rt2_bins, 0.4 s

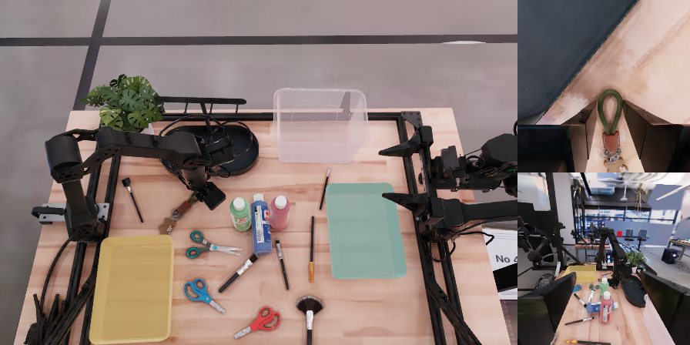R 8 -239 365, 4 100 -4, 100 -4 4, 80. L 117 171 15, -1 1 -100, -73 -68 0, 32. Camera -294 -9 1023, 42 1 -91, 0 -100 -1

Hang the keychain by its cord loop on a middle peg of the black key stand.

0 128 128 128 128 128 128 0 127 129 142 127 127 128 255
